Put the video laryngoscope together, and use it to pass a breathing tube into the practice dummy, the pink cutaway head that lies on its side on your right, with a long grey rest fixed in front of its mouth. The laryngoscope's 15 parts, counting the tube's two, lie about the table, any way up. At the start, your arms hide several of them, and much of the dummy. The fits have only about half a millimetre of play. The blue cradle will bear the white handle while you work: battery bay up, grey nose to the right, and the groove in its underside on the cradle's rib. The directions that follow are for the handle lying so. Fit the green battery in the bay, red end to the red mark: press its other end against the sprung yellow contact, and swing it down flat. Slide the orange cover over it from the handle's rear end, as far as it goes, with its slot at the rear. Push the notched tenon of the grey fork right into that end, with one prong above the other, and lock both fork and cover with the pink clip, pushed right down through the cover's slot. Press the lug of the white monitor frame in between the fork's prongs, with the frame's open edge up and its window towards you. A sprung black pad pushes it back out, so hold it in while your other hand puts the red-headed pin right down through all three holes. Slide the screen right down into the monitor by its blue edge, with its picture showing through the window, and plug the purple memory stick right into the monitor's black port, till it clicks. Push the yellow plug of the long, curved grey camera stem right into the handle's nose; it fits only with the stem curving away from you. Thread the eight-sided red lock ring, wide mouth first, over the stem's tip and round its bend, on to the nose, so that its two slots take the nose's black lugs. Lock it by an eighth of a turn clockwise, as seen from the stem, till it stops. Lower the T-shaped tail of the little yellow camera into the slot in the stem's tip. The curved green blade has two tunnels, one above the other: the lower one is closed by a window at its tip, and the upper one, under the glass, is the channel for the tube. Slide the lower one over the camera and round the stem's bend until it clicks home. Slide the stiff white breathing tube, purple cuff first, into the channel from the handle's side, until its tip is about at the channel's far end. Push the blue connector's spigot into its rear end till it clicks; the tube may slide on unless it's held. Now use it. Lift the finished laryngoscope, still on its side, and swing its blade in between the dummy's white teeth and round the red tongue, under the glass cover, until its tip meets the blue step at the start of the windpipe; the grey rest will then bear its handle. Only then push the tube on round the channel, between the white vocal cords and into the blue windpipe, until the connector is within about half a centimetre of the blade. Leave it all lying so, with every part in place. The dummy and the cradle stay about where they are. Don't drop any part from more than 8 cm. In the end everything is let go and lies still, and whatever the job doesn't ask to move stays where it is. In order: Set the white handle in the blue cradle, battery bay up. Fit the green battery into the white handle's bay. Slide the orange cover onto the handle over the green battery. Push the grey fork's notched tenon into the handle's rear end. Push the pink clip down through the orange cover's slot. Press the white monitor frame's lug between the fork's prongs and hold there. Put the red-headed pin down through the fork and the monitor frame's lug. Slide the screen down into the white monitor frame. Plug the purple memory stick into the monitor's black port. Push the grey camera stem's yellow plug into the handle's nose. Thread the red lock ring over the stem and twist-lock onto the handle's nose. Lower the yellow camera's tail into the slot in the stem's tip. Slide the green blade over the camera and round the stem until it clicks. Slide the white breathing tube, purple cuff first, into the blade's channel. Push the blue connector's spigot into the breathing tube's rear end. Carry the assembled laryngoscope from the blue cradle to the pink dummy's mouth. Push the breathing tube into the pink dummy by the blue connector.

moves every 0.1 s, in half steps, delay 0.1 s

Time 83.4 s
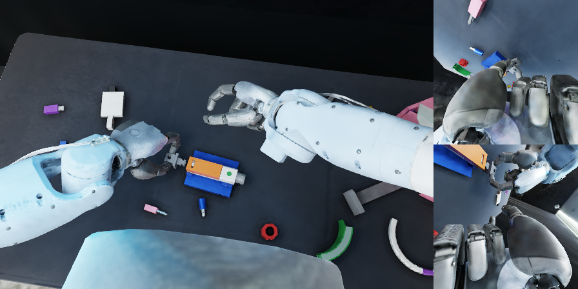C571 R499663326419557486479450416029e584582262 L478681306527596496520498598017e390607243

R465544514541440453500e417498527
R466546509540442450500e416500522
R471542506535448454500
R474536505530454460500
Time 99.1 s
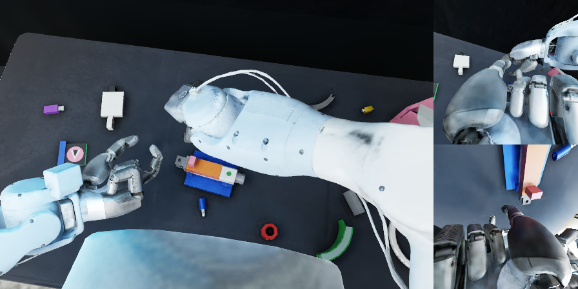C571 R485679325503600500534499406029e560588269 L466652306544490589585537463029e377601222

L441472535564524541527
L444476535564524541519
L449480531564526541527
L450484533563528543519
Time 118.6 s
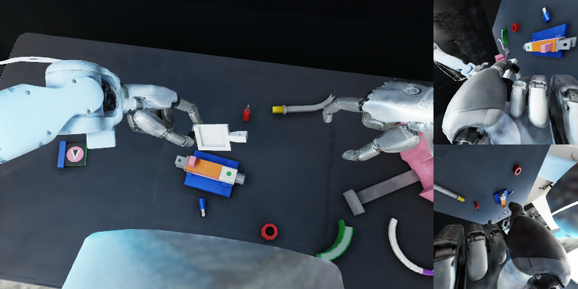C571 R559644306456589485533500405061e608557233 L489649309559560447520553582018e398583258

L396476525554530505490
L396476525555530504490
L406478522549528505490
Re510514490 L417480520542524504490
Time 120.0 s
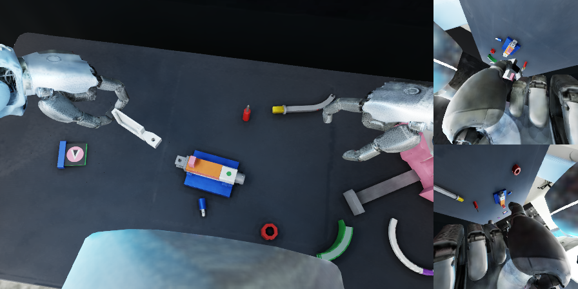C571 R559644306456588484533500406061e613565229 L455642316540588476551500586018e385577245

Re521550476
hold
hold
hold
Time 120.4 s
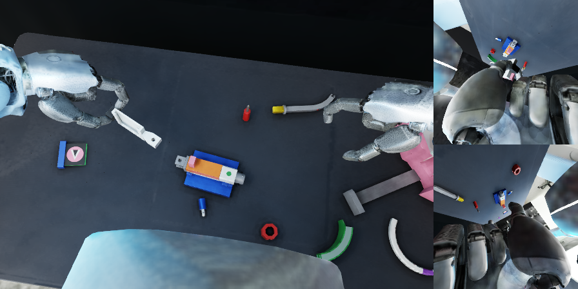C571 R559644306455588484533500406061e617573225 L455642316540588476551500586018e385577245

hold
R482496491509498482500
R463492482518496466500
R442490484529492449500
R428498486537490435500
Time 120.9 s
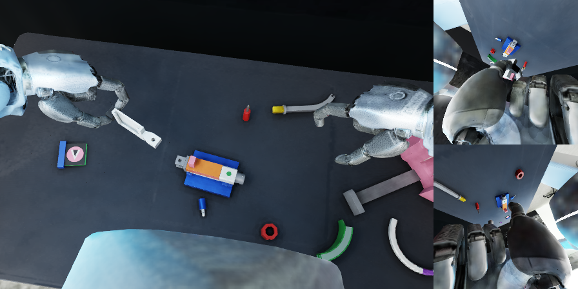C571 R554643304473596492535502406061e616570225 L455642316540588476551500586018e385577245

R425514503540488430490
R426532519539488429490
R426546529536488429486
R425554536536486429491
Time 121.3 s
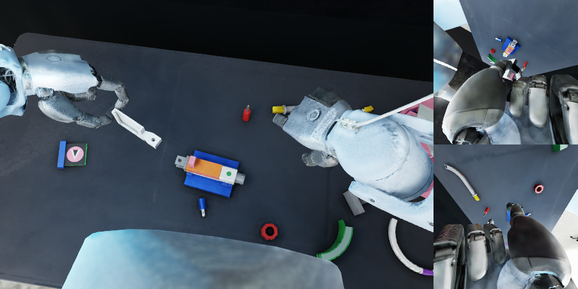C571 R539647306524595521544508411050e605563239 L455642316540588476551500586018e385577245

R427560543536486432488
R431564545533488437492
R440574553528492443500
R453584562528494446500e394646541
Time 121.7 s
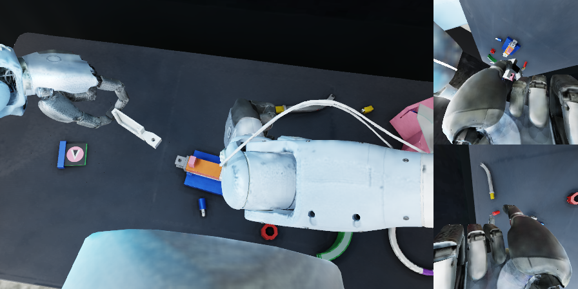C571 R525659317562564546556506417035e582579262 L455642316540588476551500586018e385577245

R451576558524492455500 L526492499491496498490
R461566556519494462500 L553486500484490498490
R470548543513496472500 L585478497477486498490
R477534528509496482500 L604474495470482497490
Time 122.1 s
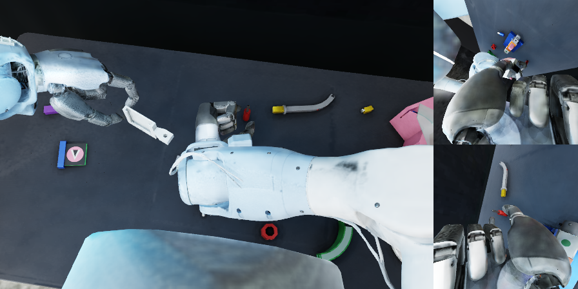C571 R518673329575535556560502420035e562598268 L461641316542587472548505588018e386577247

R488518513504496491500 L611472496467482498490
R494506501 L609472495467484498490
L609474495468484499490
L611474496468482499490
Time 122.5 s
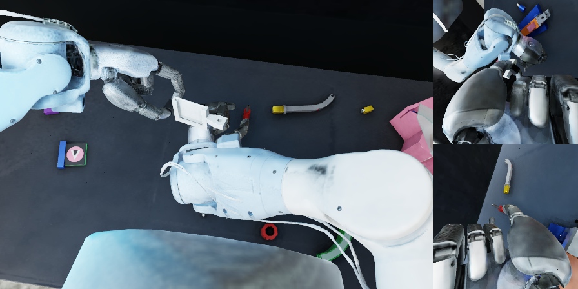C571 R515677333576526559561500421035e554602268 L486634316549576458534528590018e396576257

L612472494468482496490
L612472494468482496490
L599476495471484498490
L586480495476486499490
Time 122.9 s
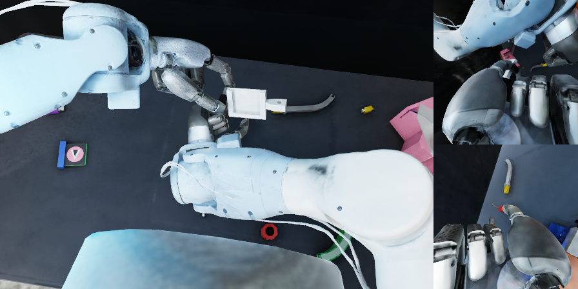C571 R515677333576526559561500421035e554602268 L509628316558563449522548585018e409575266

L564486498481490498490
L547488498487494498490
L522494497493496500490
L507498498
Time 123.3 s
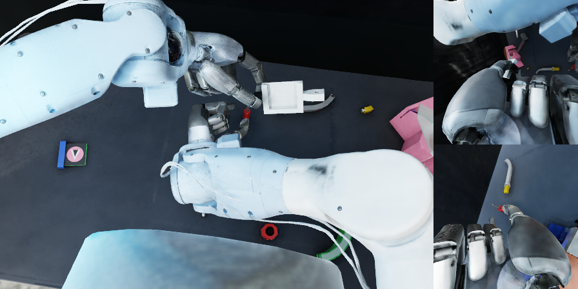C571 R515677333576526559562500421035e554602268 L521625316562556446517558580018e417576270

hold
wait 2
R499498502494506508500
R500498503490510517500
R501494506486510522500
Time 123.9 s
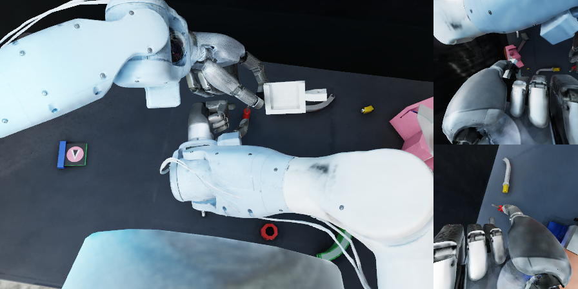C571 R515677333576529558560500420035e554601268 L521625315562556446516559579018e417576270

R504496505482512524500
R502494504486510519500
R502496504490508513500
R502500501495504506500
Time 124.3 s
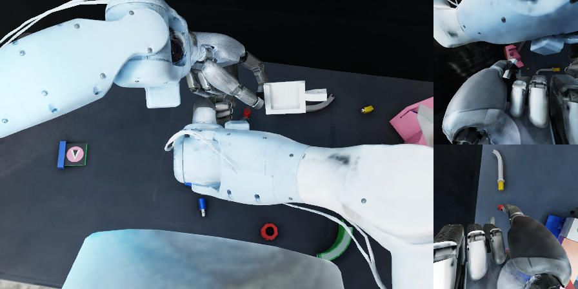C571 R515676334574547548554500416035e559599268 L521625315562556446516559579018e417576270

hold
hold
hold
R500504500500494500500
R501510498500490500500
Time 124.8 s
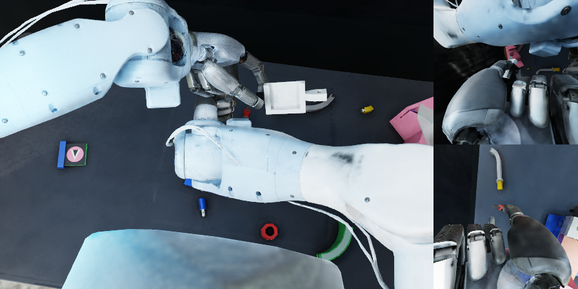C571 R515676334573550546553500415035e560598268 L521625315562556445516559579018e417576270

R504516495500484500500
R504522495502478501500
R504512498500486500500
hold
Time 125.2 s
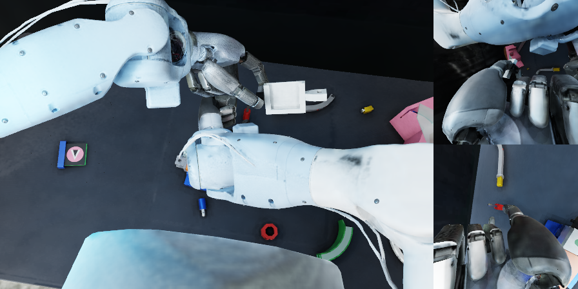C571 R516680333567550555563500422035e562597268 L521625315562556445516559579018e417576270

hold
hold
hold
R504510505502506501500
R508520509502510501500
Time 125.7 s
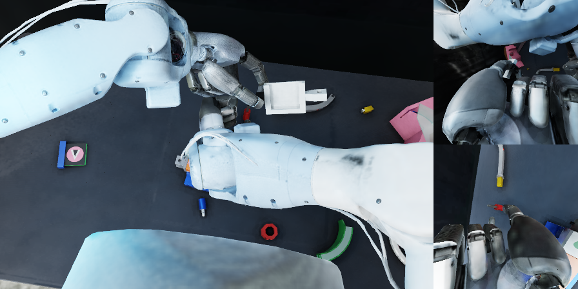C571 R516680333567550555564500423035e563597268 L521625315562556445516559579018e417576270

R514532511500516500500
R518538516500520500500
R514532511500512500500
R511522506
